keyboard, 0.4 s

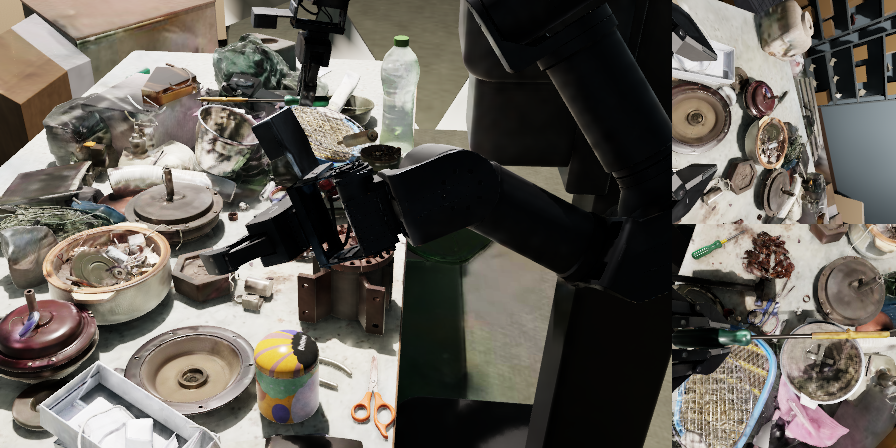R -60 539 1404, -18 98 -4, -21 0 98, 22. L -134 486 764, -79 47 38, 47 7 88, 107. Camera 741, 0 51 86, 100 0 0

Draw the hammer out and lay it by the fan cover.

R> x22 L> a1 f10 w88 i3 e1
